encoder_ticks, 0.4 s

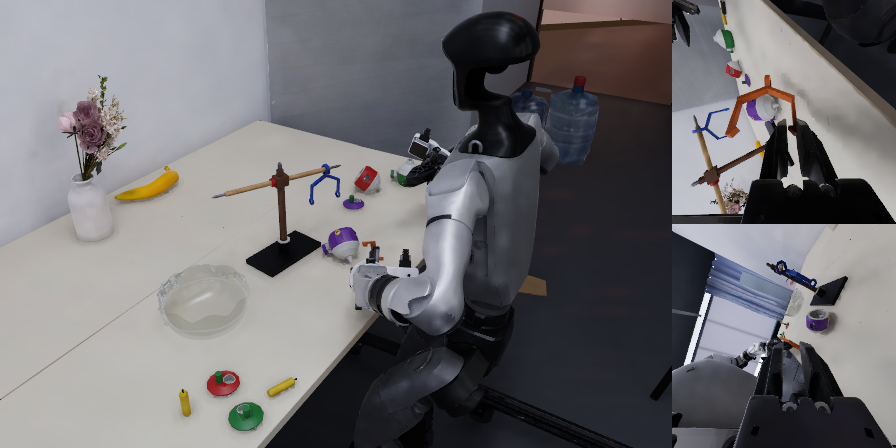R joints 6 -54 -13 -3 82 61 56, 209 -151 136, 38 92 -8, 36 -22 -91, 17. L joints 19 65 -16 -29 57 -24 -4, 171 94 44, 47 -70 -53, -24 48 -84, 8. Camera -264 889 718, 46 -72 -52, -84 -54 0
2111,1433,1902,2014,2984,2744,2687,17,2262,2792,1864,1716,2701,1778,2001,8

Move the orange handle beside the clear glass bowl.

2111,1433,1902,2014,2984,2744,2687,17,2272,2820,1882,1837,2480,1709,2038,0
